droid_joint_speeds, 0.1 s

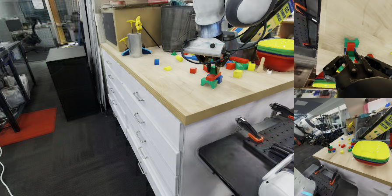R joints 0 -12 20 -158 -36 143 115, 383 65 70, 16 -38 -91, 92 39 0, 29. Camera -94 569 306, 81 -34 -48, -42 -90 -6

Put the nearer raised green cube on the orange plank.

[0.00, 0.00, 0.00, 0.00, 0.00, 0.00, 0.00, 1.00]
